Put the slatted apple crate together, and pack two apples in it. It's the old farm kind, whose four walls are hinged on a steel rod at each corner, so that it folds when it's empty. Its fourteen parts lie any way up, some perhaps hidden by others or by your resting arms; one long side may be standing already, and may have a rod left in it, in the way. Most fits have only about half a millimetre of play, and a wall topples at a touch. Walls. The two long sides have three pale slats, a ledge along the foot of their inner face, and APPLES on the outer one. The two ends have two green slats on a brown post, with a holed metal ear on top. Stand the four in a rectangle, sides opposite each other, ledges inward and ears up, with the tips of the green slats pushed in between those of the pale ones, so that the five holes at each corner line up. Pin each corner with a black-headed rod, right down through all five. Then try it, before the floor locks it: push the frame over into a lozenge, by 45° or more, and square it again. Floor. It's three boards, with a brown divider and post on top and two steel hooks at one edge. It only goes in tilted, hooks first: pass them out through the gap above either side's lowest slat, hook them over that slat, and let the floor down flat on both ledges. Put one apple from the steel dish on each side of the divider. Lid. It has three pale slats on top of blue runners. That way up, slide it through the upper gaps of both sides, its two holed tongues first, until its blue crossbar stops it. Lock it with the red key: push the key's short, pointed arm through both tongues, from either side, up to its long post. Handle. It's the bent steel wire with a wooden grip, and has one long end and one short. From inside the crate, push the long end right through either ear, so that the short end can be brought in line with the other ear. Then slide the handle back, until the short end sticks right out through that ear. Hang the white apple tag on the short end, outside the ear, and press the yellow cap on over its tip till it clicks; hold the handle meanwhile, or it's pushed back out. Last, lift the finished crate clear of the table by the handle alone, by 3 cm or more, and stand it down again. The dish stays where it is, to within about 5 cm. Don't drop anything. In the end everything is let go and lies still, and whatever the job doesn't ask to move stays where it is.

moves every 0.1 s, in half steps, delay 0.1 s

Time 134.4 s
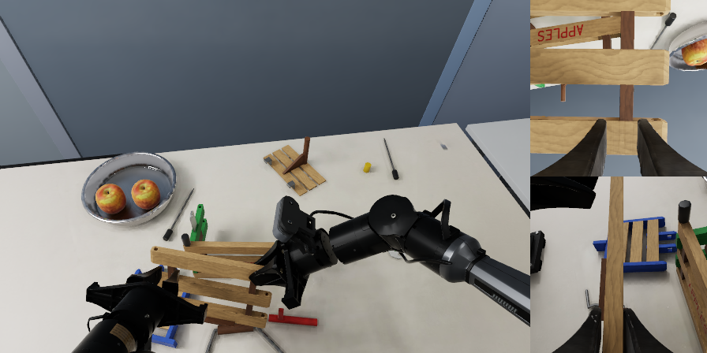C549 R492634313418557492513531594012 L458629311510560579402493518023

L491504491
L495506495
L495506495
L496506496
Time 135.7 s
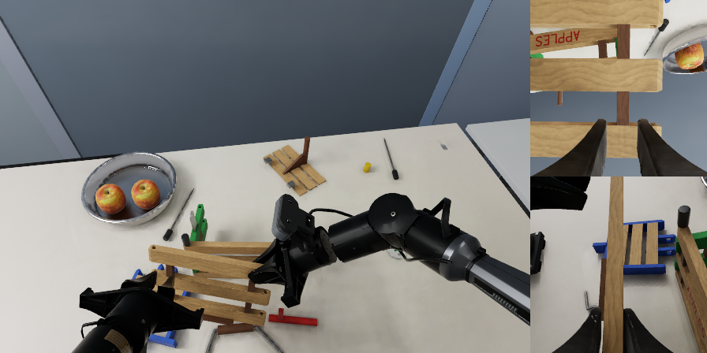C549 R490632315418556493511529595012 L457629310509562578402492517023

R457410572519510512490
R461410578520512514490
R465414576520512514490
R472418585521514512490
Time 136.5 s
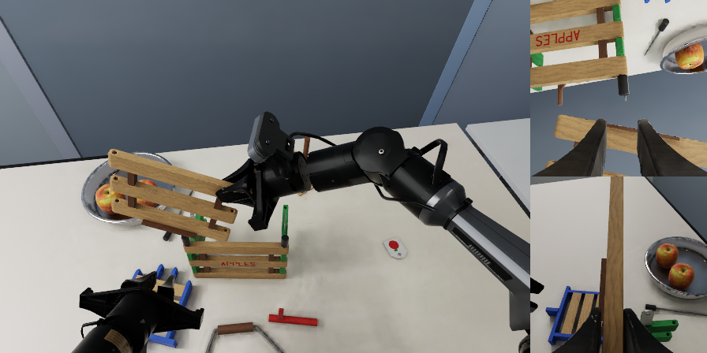C549 R479603339411543511515506599012 L457629310509562578402492517023

R513480582514514504490
R521500579512510499490
R527516584512508497490
R534530592513508493490
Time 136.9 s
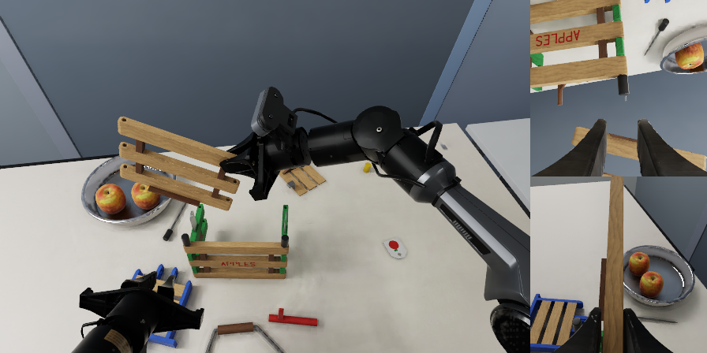C549 R481602349411542516518500598012 L457629310509562578402492517023

R528526572509508495490
R527534560505504495490
R530546554505502491490
R536558558505500489490
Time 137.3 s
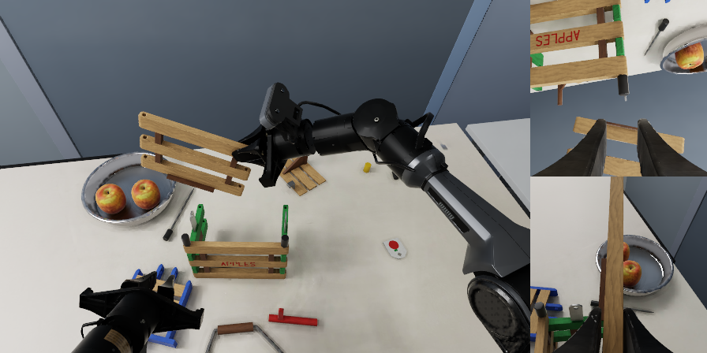C549 R485608359413545519518495598012 L457629310509562578402492517023

R531548548503502490490
R531554542501500490490
R532560536499498488490
R536572536500496486490
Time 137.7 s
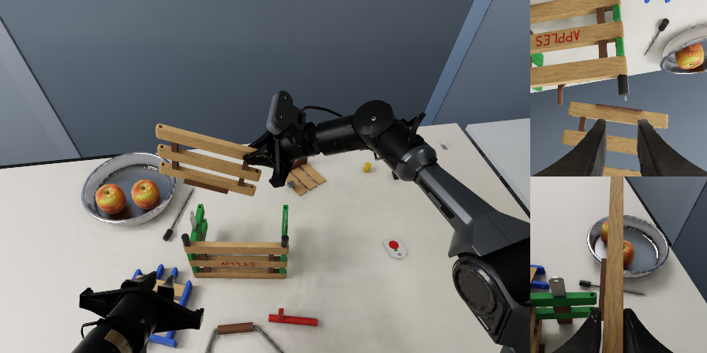C549 R489619366415551517515493599012 L457629310509562578402492517023

R529552530499498490490
R529556526499498490490
R530562522497496490490
R528554517497496490490
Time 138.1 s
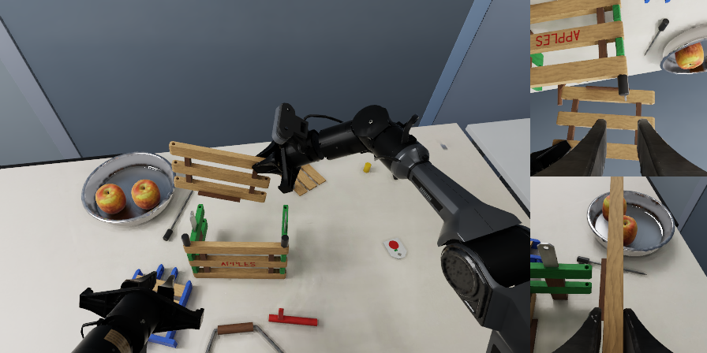C549 R493629369418556513511494599012 L457629310509562578402492517023

R530564516495494489490
R531562512495494489490
R525548509497496492490
R523544507497496492490
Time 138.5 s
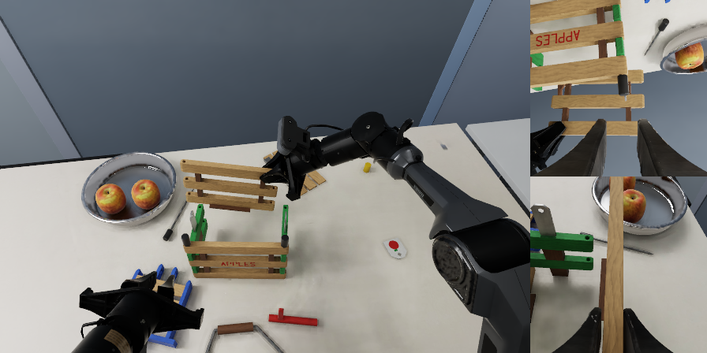C549 R496638370421561508507496600012 L457629310509562578402492517023

R519538506497498492490
R520536504495498493490
R518530504496498496490
R518524504496500496490
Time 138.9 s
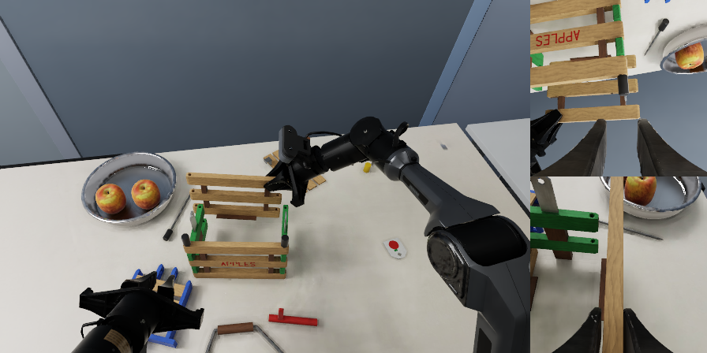C549 R498645370423564504503498600012 L457629310509562578402492517023

R516520504
R516520504496500496490
R516522504
R516524502496500496490
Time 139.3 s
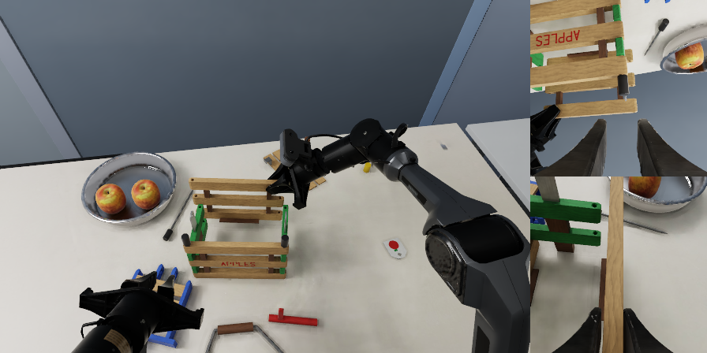C549 R499647370424565503502498600012 L457629310509562578402492517023

R516522504496500496490
R512516503
R512510503
R510504503
